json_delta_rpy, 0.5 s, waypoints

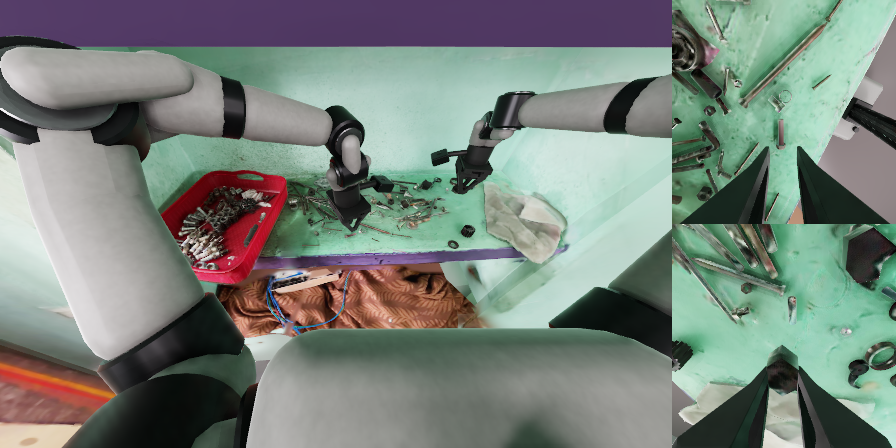R 571 -314 62, -2 -6 -100, 97 -24 -1, 23. L 433 21 49, 6 -16 -99, -91 -41 1, 23. Base. Camera 66 64 434, 69 -1 -72, 0 -100 1

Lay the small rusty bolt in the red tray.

{"right": {"position": {"x": -0.1, "y": 0.2, "z": -0.2}, "rotation": {"roll": 0.0, "pitch": 0.1, "yaw": 0.1}, "grip": 0.14}, "left": {"position": {"x": 2.6, "y": -5.1, "z": -17.2}, "rotation": {"roll": -0.6, "pitch": -1.2, "yaw": 0.0}, "grip": 0.27}}
